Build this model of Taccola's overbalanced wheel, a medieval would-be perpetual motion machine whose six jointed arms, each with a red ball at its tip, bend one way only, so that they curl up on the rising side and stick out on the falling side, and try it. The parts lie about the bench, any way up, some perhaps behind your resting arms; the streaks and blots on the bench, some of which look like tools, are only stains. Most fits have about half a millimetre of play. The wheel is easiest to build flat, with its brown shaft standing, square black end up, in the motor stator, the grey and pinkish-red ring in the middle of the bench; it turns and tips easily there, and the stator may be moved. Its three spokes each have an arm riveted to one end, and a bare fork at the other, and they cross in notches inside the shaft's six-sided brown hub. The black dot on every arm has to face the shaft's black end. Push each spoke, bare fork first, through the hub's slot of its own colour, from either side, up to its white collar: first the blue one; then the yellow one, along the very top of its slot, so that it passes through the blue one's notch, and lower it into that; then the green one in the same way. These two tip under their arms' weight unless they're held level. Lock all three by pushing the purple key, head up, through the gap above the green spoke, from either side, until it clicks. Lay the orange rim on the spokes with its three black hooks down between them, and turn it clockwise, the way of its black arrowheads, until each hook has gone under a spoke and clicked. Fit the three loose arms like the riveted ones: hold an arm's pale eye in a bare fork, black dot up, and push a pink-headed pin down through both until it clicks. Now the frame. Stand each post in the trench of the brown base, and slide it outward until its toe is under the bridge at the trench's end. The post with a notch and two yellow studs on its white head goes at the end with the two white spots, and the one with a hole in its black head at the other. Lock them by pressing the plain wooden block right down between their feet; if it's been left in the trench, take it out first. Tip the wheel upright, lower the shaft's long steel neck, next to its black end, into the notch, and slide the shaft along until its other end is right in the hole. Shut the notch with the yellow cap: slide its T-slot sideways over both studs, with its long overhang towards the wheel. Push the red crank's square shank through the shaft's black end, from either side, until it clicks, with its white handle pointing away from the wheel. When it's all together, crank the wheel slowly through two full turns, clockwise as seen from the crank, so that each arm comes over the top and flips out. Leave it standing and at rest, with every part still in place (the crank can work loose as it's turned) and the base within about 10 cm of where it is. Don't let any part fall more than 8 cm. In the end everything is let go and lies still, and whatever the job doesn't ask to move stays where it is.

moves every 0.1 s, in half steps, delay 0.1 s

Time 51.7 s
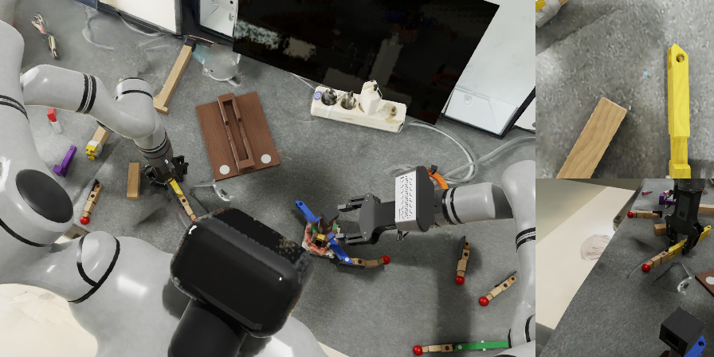C568 R535722316430571510514500599049e583648258 L450753349500600500586500552024e410635341

L500502500500500500482
L500500500500500500489
L500500500500500500489
L500500500500500500489
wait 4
R483516502
R468530504
